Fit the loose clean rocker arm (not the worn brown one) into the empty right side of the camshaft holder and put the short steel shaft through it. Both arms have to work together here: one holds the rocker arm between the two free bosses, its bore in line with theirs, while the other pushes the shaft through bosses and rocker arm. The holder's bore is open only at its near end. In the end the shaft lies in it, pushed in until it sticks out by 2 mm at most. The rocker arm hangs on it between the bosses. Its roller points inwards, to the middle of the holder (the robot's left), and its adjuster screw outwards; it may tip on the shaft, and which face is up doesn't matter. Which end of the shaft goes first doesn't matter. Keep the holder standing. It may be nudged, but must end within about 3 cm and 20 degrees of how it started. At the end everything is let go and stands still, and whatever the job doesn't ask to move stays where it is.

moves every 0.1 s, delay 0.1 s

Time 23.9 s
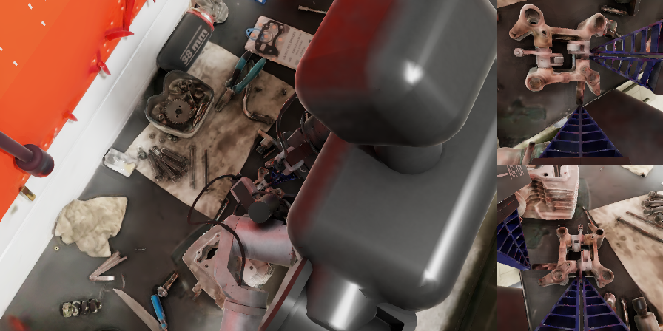C577 R515782306442567454438500578006e574699391 L523781291521592533570462561000e496712205

L498501501502499500500
Re507501500 L497500502502500501500
Re507500500 L497498503502500501500
L497498503
L497499503502499500500
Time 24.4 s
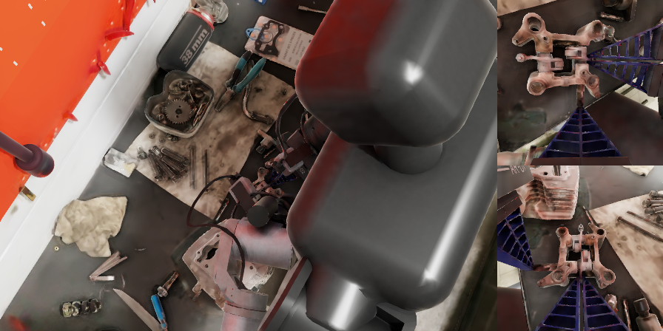C577 R514783306441567454438500578006e575700390 L522781292520591537570461560000e496711204

L496499504504499501500
L497499502
hold
hold
hold
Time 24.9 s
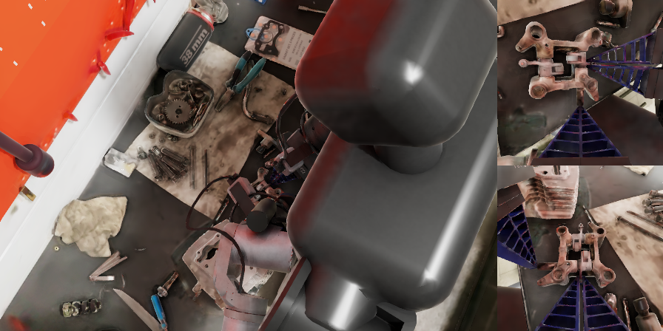C577 R514783306442567454438500578006e575699391 L521780293519590540569459559000e497711203

hold
R501499501500499500495
R501499501500498500495
L499500501
L498500503501499500500
L498500503
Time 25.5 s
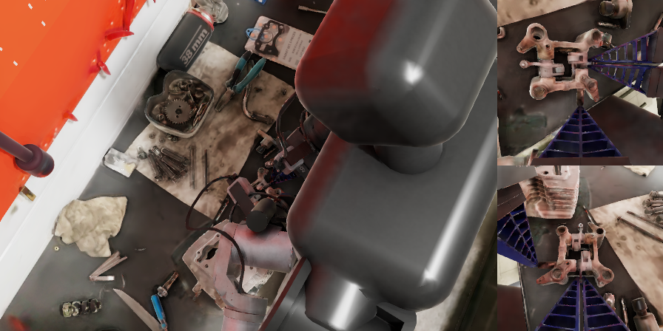C577 R514783307442567453437500577006e575699391 L521780293519590540569459559000e497711203

L498501503502499500500
L498501503
L497501502502500501500
L497500503503500501500
L498501502
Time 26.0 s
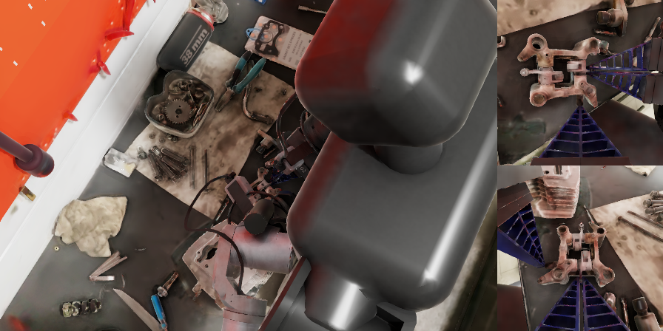C577 R515783307442567453437500577006e575699391 L520780295518588544569457558000e497710202

L498501500
hold
hold
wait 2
L498500503502499501500
L497501505503499501500
